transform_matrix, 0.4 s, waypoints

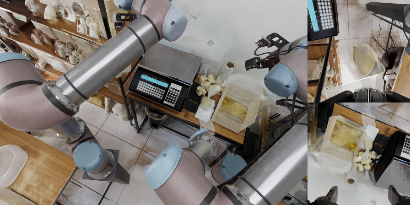R 367 -365 528, 47 -1 -88, 0 100 -1, 87. L 422 203 515, -3 54 -84, -92 30 23, 3. Camera -121 35 1058, 48 2 -88, 8 -100 2
right matrix: -0.882 0.002 0.471 0.367 -0.005 1.000 -0.014 -0.365 -0.471 -0.015 -0.882 0.528; gripper: 0.087
left matrix: -0.379 -0.925 -0.033 0.422 -0.785 0.303 0.541 0.203 -0.490 0.231 -0.840 0.515; gripper: 0.003

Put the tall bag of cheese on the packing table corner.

left matrix: 0.011 -0.964 -0.267 0.397 -0.872 -0.140 0.469 0.387 -0.489 0.227 -0.842 0.458; gripper: 0.000
